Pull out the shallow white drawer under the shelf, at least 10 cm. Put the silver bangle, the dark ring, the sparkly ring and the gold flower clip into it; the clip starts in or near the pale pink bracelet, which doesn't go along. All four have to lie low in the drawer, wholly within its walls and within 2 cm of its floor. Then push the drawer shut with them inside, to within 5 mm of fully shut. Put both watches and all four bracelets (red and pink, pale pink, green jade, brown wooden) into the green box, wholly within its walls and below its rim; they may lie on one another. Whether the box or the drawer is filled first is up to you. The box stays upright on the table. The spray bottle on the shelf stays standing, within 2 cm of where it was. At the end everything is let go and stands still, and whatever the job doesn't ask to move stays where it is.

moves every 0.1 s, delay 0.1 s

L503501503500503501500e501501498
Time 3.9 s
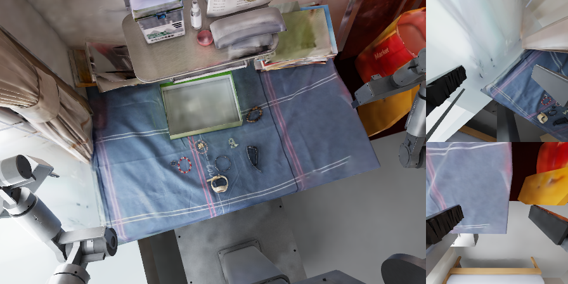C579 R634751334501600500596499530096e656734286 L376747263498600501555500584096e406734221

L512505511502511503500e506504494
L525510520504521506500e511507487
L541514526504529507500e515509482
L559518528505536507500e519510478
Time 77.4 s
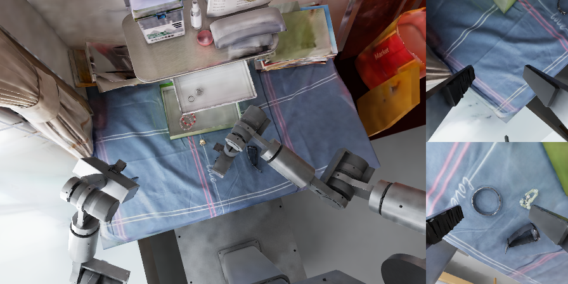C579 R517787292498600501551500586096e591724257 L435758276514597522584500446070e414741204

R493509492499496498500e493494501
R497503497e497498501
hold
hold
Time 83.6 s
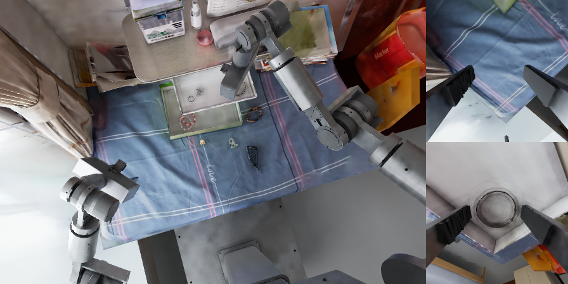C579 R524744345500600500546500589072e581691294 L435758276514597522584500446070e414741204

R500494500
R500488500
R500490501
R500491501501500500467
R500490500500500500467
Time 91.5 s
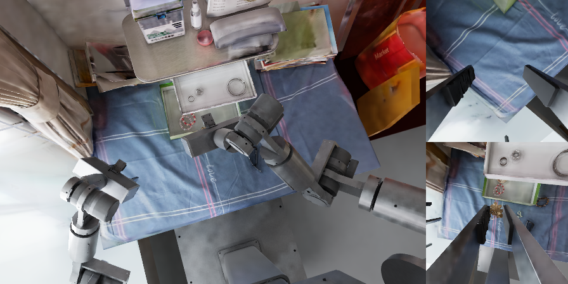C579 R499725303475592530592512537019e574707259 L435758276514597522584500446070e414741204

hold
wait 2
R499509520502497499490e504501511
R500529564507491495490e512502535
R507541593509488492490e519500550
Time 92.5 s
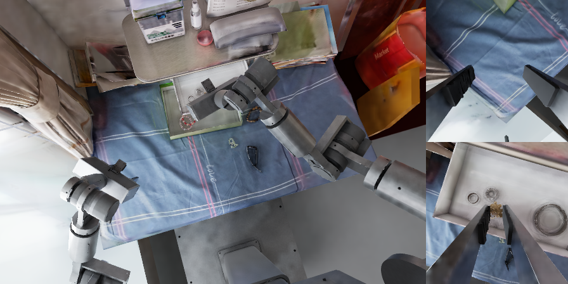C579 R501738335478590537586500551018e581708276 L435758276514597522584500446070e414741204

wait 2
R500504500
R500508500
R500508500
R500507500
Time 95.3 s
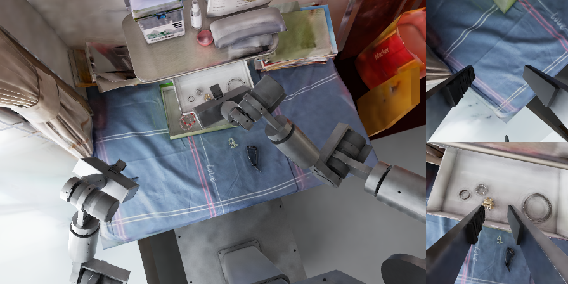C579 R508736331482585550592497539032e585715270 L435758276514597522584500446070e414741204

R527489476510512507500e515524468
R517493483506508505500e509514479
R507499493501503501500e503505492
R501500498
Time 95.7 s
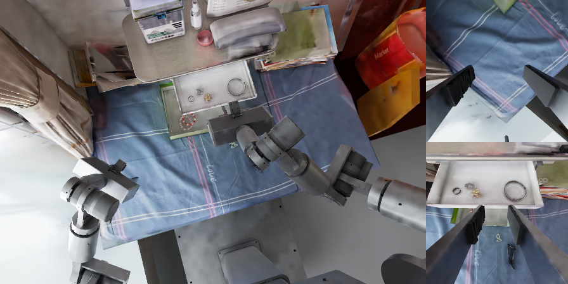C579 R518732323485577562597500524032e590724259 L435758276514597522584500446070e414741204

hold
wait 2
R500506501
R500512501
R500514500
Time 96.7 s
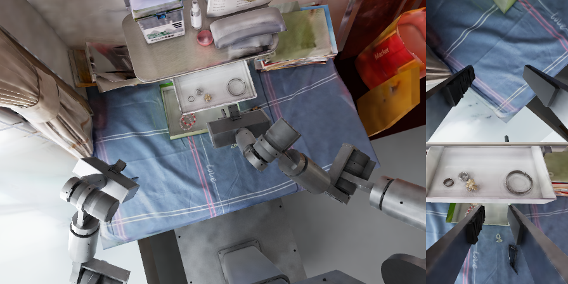C579 R518740323485577562597500524032e593726260 L435758276514597522584500446070e414741204

R500509500
R499504506
R497503512e503498515
R497502513e503497517
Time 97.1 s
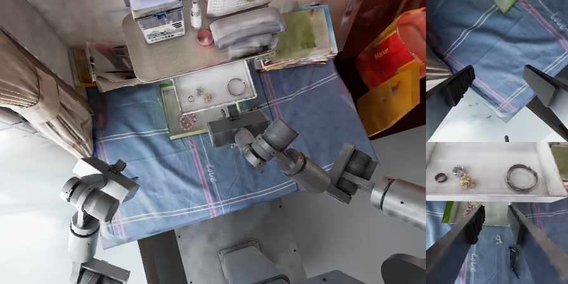C579 R517743325485577562597500524032e595727261 L435758276514597522584500446070e414741204

R497501514
R497502513
R497503513
R497503513
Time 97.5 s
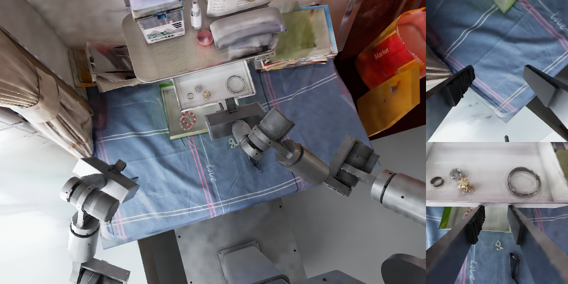C579 R516744331485577562597500524032e595725266 L435758276514597522584500446070e414741204

R497501513
R497500513
R497499513e501496513
R497499513e501495514
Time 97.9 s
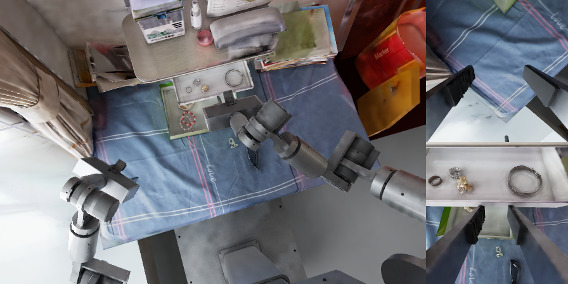C579 R514745336485577562597500524032e594724269 L435758276514597522584500446070e414741204

R497499514
R497500514
R497500514
R498500508
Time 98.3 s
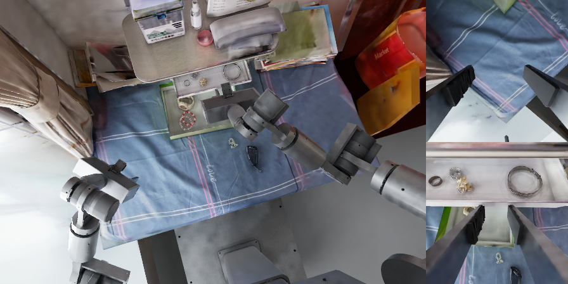C579 R513745342485577562597500524032e594721274 L435758276514597522584500446070e414741204

R498500508
R497500511
R498499511
R498499510
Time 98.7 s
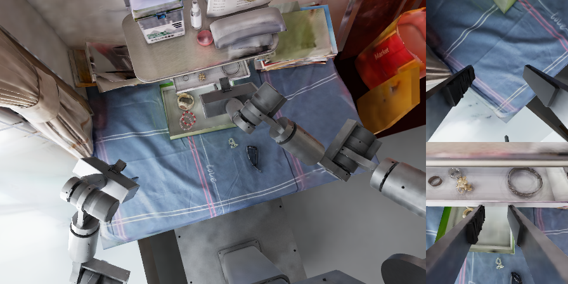C579 R512745347485577562597500524032e593720276 L435758276514597522584500446070e414741204

R498500509
R498500508
R498500507
R499500506
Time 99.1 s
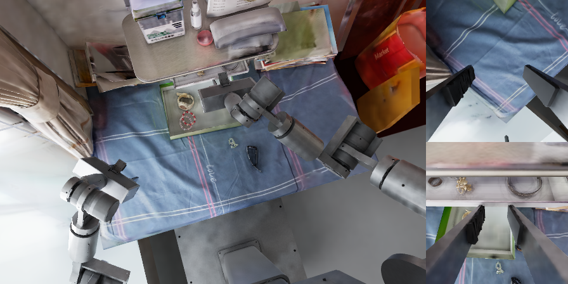C579 R511745350485577562597500524032e592718278 L435758276514597522584500446070e414741204

R499500506
R499500506
R499500505
R499500504
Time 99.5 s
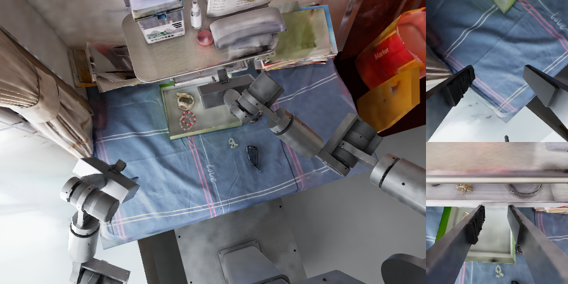C579 R510745353485577562597500524032e592717280 L435758276514597522584500446070e414741204

R499499504
R499499503
hold
hold
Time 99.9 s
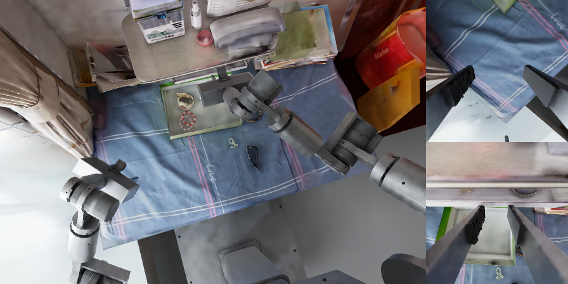C579 R510745354485577562597500524032e591716280 L435758276514597522584500446070e414741204

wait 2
R501497495
R503494491
R502496493
R500499498
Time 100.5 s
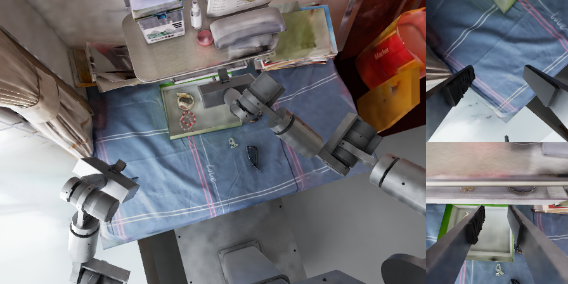C579 R511743352485577562597500524032e592717280 L435758276514597522584500446070e414741204

hold
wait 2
R503508493e504507494
R512528477498500500500e514521481
R525551456495500499500e526535466
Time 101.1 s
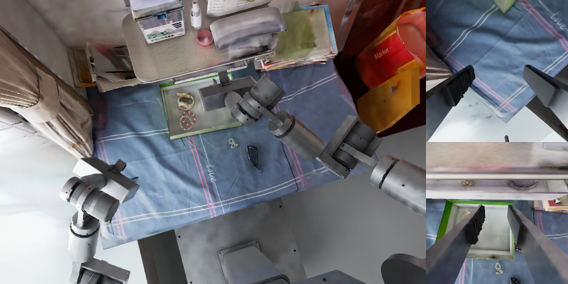C579 R512746349485577562597500524032e594720276 L435758276514597522584500446070e414741204

R536565438494500498500e537543451
R544568426493500498500e545543441
R548562422492500498500e548536438
R547550426493501498500e546527441
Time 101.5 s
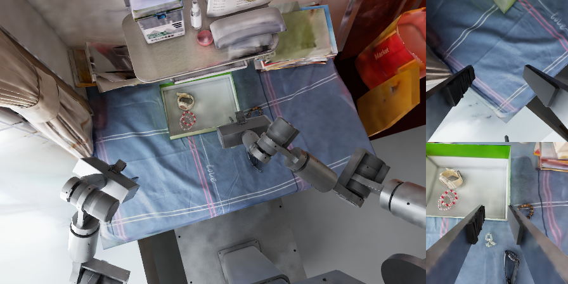C579 R528772321486583554597500524032e609736256 L435758276514597522584500446070e414741204

R540535439494501498500e538517452
R525520462496500499500e524509470
R509507487e509503489
R502501498
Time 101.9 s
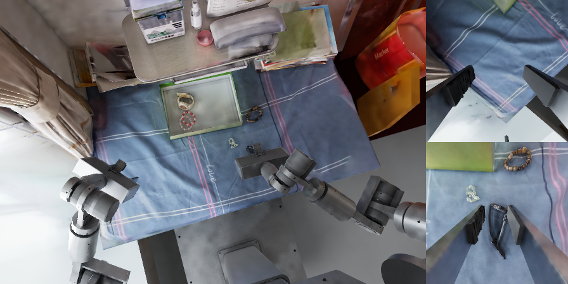C579 R541785300488587548597500524032e623743238 L435758276514597522584500446070e414741204

hold
hold
hold
R500501500500500500520
R500500500500500500520
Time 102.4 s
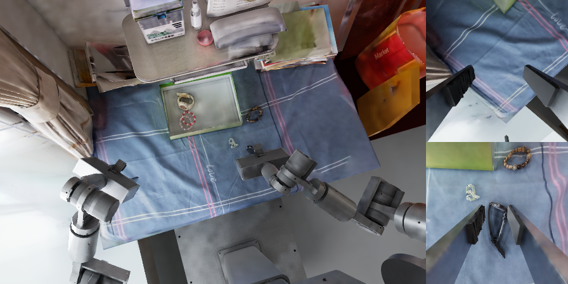C579 R542785300488587548597500524040e623743238 L435758276514597522584500446070e414741204

hold
hold
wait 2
R500503503500506500500
R501506506500511500500
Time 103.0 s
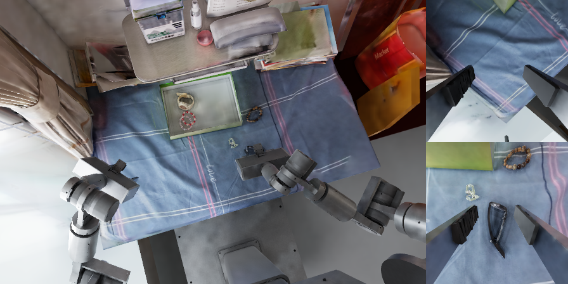C579 R542785300489587549598500522052e623743238 L435758276514597522584500446070e414741204

R499508503500506500500
R499510501
R500509500
R501509500
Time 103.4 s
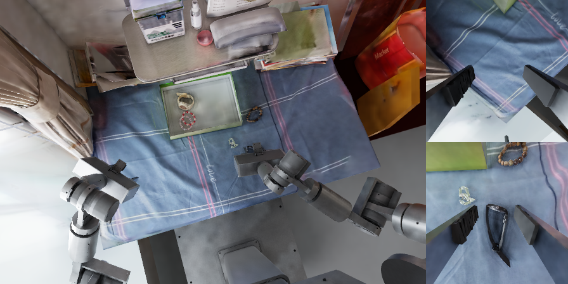C579 R542789301493587550599500514052e620742237 L435758276514597522584500446070e414741204

R500508501
R500507500500501500500
R500506500
R500506500
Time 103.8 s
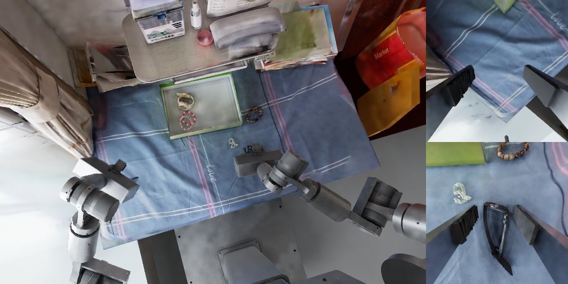C579 R542792301493587550599500514052e621743237 L435758276514597522584500446070e414741204

R500505500
R500502500500500500460
R500500500500500500460
R500500500500500500463
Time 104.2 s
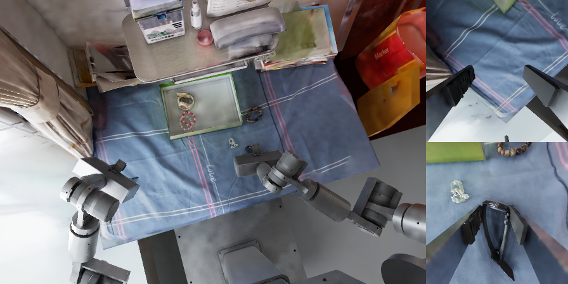C579 R542793301493587550599500513037e621743237 L435758276514597522584500446070e414741204

R500500500500500500463
R500500500500500500463
R500494500
R500488500
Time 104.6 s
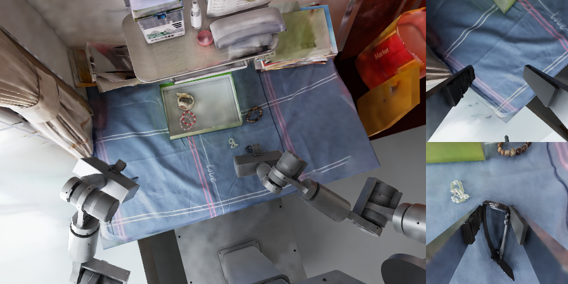C579 R542793301493587550599500513037e621743237 L435758276514597522584500446070e414741204

R500487500
R500490500
R499496501
hold
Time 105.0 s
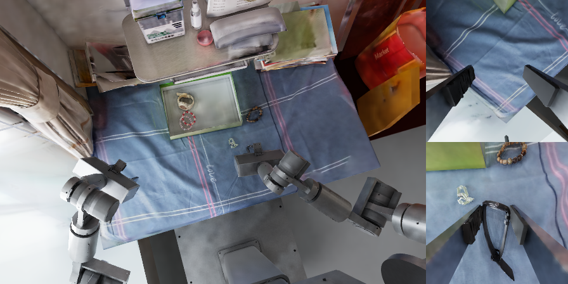C579 R542789301493587550599500513037e620742237 L435758276514597522584500446070e414741204

hold
hold
R493492509501498499490e492497508
R475472530503493496490e472489527
R458449551504488494490e453478546
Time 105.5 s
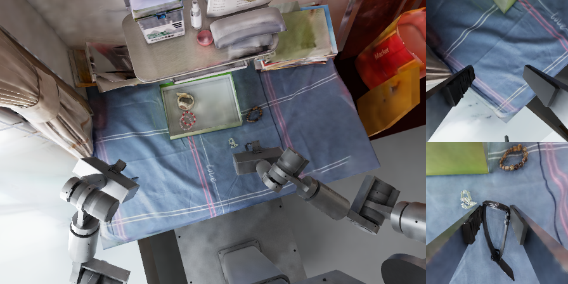C579 R539785305494586550599498517037e616740241 L435758276514597522584500446070e414741204

R452432559506485493490e447468554
R458432550506486493490e453466547
R472453531504492496490e470474530
R489481511501497499490e489489511
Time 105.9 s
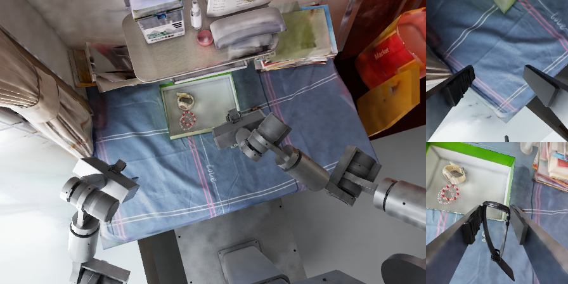C579 R522760326492583555592486535037e598730259 L435758276514597522584500446070e414741204

R498496502
hold
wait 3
R498504503500499500490e501500501
R491514512499495500490e501498507
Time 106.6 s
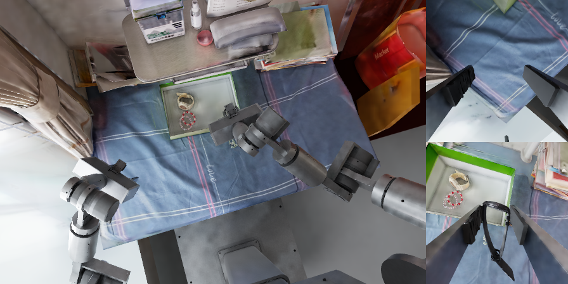C579 R520758328491583555592485537037e596727263 L435758276514597522584500446070e414741204

R484526523497491500490e501496516
R482535531496489500490e501493522
R482540535495489501490e502492525
R485540536495490503490e502491526
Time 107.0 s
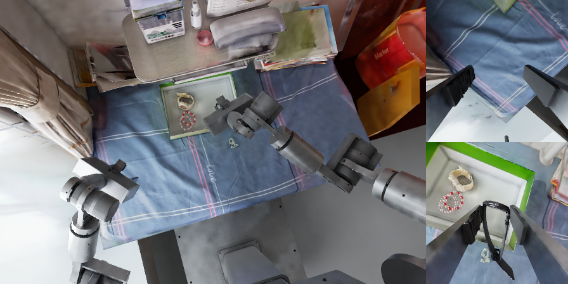C579 R512771339483586549585488551037e597725269 L435758276514597522584500446070e414741204

R489535535495493505490e503491524
R493529531496495505490e503491522
R496521525497497505490e503493517
R500512515498499503490e502496510
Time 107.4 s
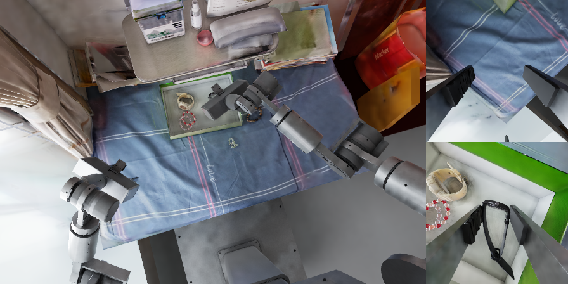C579 R507785353471587541579498561037e598722279 L435758276514597522584500446070e414741204

R501504505e501498504
hold
hold
hold
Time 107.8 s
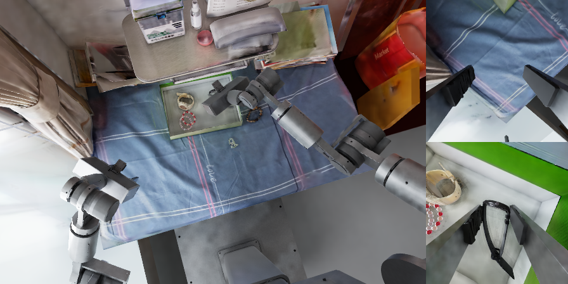C579 R507787355469587539579500561037e598721281 L435758276514597522584500446070e414741204

hold
R500504501
R500507500
R500507500
R500507500
R500506500
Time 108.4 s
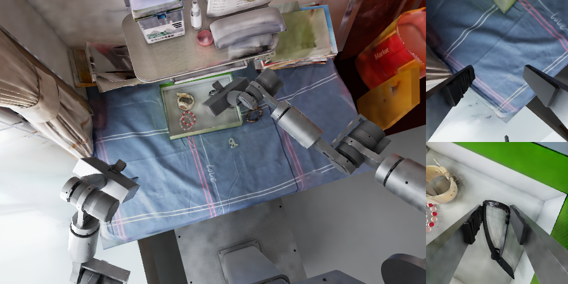C579 R507790356469587539579500561037e598721281 L435758276514597522584500446070e414741204

R500506500
R500503499
R500500499500500500514
R499500500500500500514
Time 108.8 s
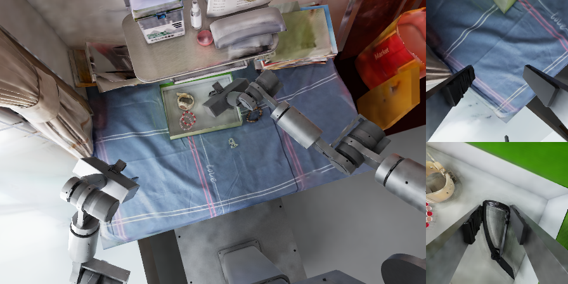C579 R507792356469587539579500561040e598721281 L435758276514597522584500446070e414741204

R500500500500500500508
hold
hold
hold
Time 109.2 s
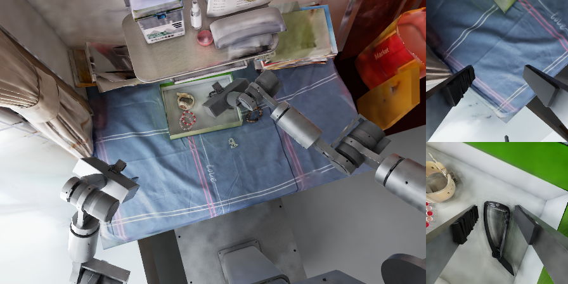C579 R507791356469587539579500561051e598721281 L435758276514597522584500446070e414741204

hold
R500494500
R500488500
R499487500
R500491500
R500496500
